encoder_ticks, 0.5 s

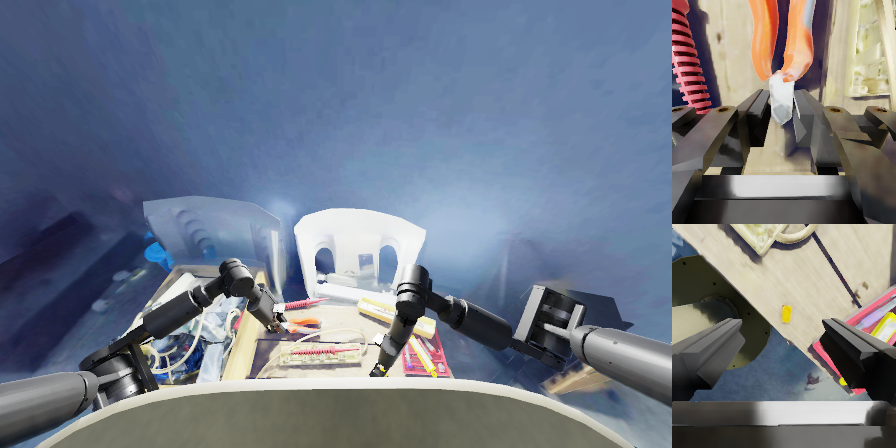R joints -49 81 27 -95 41 105 23, 345 -156 75, 0 0 -100, 70 -71 0, 69. L joints -115 -83 141 -83 -33 84 41, 495 196 27, 1 -25 -97, -100 0 -1, 20. Torso joints 194. Base. Camera 115 -2 818, 78 -1 -63, -1 -100 0
1489,2971,2357,967,2516,3246,2304,69,736,1102,3647,1098,1675,3001,2519,20,194,0,0,2048

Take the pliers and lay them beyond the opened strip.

1488,2971,2357,967,2516,3246,2304,69,742,1101,3648,1109,1678,2992,2523,35,194,0,0,2048
